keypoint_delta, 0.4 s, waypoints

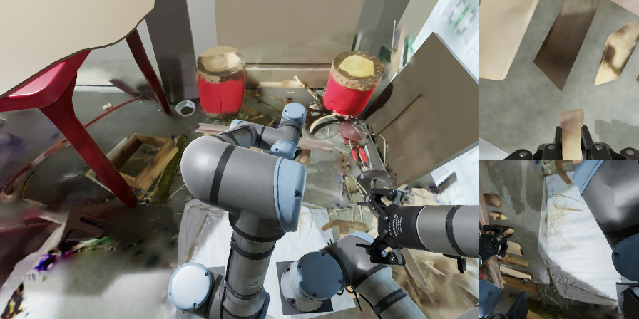R 259 573 194, -32 88 35, -14 32 -94, 88. L 164 919 579, 0 100 0, 98 0 22, 20. Camera 1006, -2 84 55, 100 2 0

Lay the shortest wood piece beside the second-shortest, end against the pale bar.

R500500499502498505499502497 L632527573480501486519501511
